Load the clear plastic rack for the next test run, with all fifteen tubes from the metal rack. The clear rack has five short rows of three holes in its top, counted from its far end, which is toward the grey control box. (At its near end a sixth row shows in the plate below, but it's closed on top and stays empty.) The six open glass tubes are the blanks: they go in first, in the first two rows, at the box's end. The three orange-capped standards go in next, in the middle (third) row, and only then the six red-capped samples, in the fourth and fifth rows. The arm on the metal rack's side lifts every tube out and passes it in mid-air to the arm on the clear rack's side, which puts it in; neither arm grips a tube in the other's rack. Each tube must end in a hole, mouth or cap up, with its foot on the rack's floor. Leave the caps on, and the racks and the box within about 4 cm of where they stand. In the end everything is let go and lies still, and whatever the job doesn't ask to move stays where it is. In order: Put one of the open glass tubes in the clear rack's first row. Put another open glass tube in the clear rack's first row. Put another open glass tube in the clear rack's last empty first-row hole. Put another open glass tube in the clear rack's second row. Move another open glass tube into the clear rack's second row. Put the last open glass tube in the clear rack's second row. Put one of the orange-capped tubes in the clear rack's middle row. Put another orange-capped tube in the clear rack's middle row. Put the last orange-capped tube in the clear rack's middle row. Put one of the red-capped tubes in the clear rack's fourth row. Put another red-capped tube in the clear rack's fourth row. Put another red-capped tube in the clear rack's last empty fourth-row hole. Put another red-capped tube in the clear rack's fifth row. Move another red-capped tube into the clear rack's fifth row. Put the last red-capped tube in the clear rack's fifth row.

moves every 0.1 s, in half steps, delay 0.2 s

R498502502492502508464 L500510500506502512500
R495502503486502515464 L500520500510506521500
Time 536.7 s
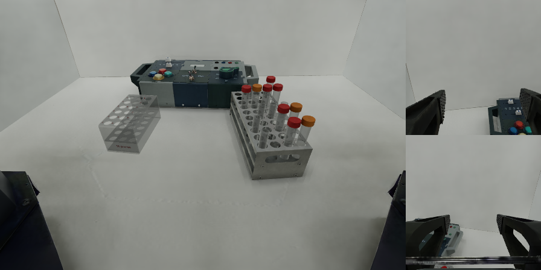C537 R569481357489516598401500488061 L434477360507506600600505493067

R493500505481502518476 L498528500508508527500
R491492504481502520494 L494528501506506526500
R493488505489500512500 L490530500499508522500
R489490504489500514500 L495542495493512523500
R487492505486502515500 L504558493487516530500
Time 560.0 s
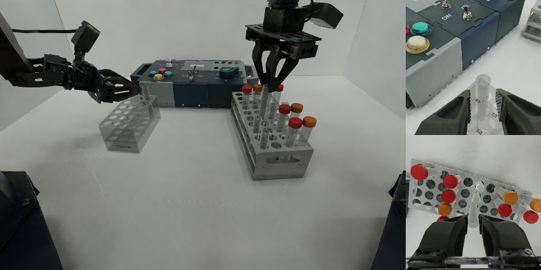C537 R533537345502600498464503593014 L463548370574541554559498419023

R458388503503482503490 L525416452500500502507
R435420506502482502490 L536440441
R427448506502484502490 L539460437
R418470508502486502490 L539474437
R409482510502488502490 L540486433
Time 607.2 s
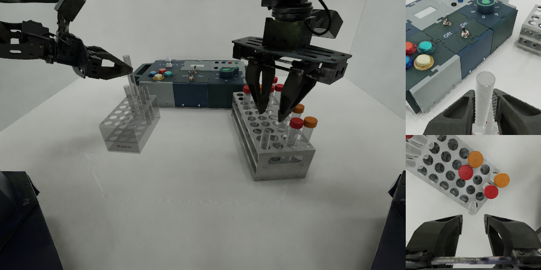C537 R528545321503600498436503577030 L462543368573543553559499419014

R500534500 L500562500
R500532500 L499566504500498500490
R500528502 L499564506
R500522500 L501548506
R500518500 L498534508
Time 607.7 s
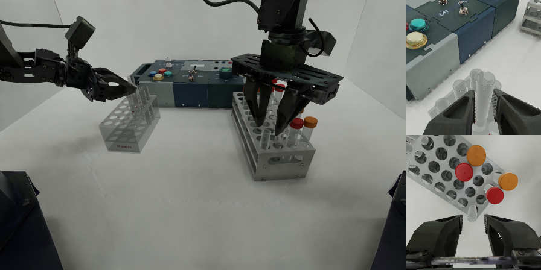C537 R528552321503600498436503577030 L461556367573544552559500419014

R500510500502502500478 L500516508502500498514
R500504502502502500478 L498506508502500498508
R500502500500502500488 L500500508502500498505
R500500498500500500494 L501500504
R500502500500500500494 L501500506
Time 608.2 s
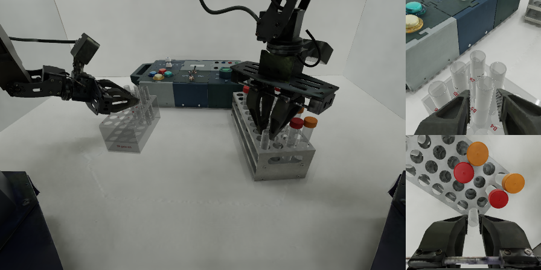C537 R528554321503600498436503577014 L461560367573544553559499419022

R502502500500500500494 L501500504
R493484503502500502490 L492494500
R486468507505500505490 L482490496502498500500
R487442505505500505490 L474482486
R486422509505500505490 L470474477
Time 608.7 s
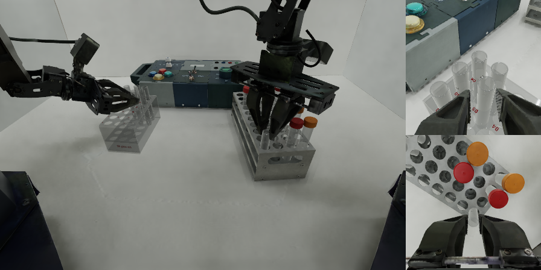C537 R528552321503600498436503577014 L460560368573543554559500420022

R488406508505500505490 L479450475500502500500
R488396506505498505490 L486430478
R489382504 L498412481500502500511
R487370501503498505490 L503404480500500500511
R470380514 L522406466500500500507
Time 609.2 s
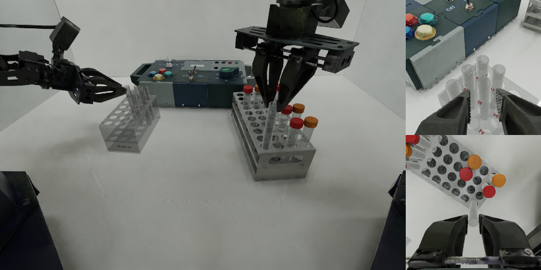C537 R529536322503600499437502578014 L456548365573543554559500420025

R455396527500498502490 L539414454
R435432541 L553440447
R428466547 L558464444
R421482550 L556480445
R419486549503496503490 L556486445
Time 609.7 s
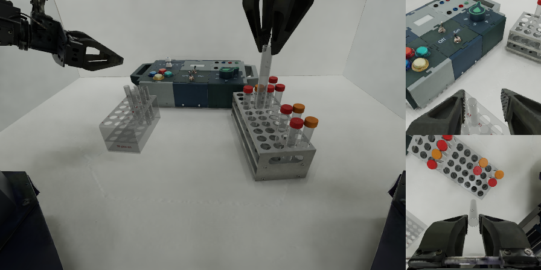C537 R521520328503600498437504578014 L463532357572543554560501420032

R419486551503496503490 L554490445
R419486551 L553490447
R419486551503498505490 L548494450497498497500
R423484548505498505490 L540494458497496497500
R431482542505498505490 L531498464497494497500
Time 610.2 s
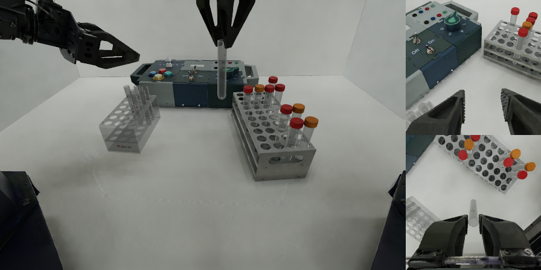C537 R505521340504600497437504577014 L475527345572542555560502420032

R444482530505498505490 L520502474497494497500
R451482524 L520504486494496499500
R456482521 L517506496496496501500
R459480517 L518506502
R466480515503500503490 L516506504
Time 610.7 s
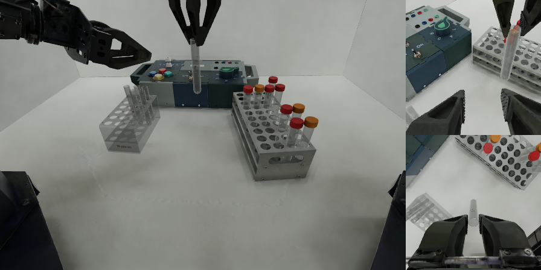C537 R496522346504600497436504577014 L479527342571541557563500422032

R469478511 L513504505496498499500
R472478508 L513502507
R473478508505498505490 L513500507
R473480508503498505490 L513502507
R472480508 L512504509
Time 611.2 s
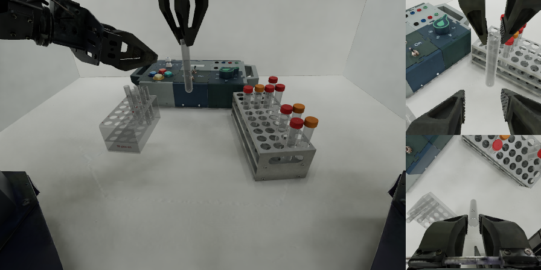C537 R493523349505600497437505577014 L481527342570542558564499423032

R476478505503498505490 L511504507
R483476502505498505490 L509500504
R485476501505498505490 L507498504
R484474498505498505490 L508498502
R485476501505498505490 L508498502
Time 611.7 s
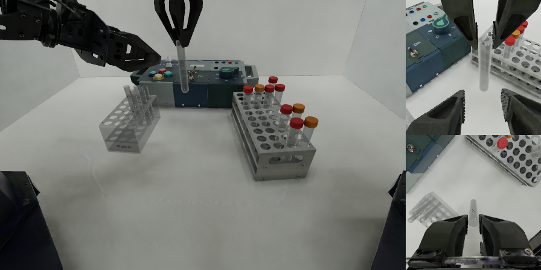C537 R491523350505600496437506577014 L482528343570542558564499423032

R484474498505498505490 L506500501
R490480498503498505490 L503500503
R494486499
R498488502
R500488502
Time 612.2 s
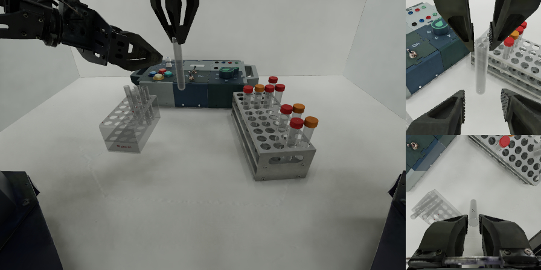C537 R490522350504600498436504577014 L483528343570542557564499423032

R500490502
R500492500
R500496498
R500496502
hold
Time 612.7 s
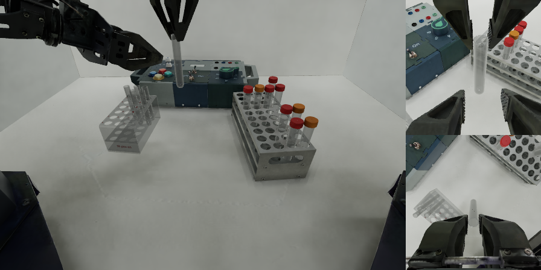C537 R489520350503600498436503577014 L483528343570542557563499423032

hold
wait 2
L509498506
L515496514498500498500
L533496526
L543496535
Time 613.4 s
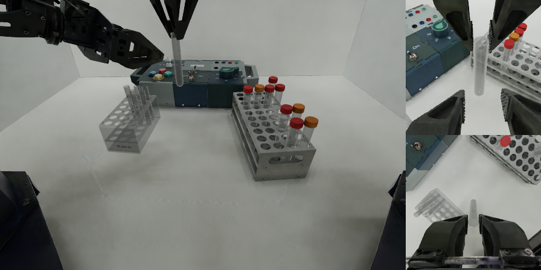C537 R489520350502600498436503577014 L484527344571542557563498423032

L542498532
L531500528
L514500518500498500476
L506498508500498500476
L502500502500500500486
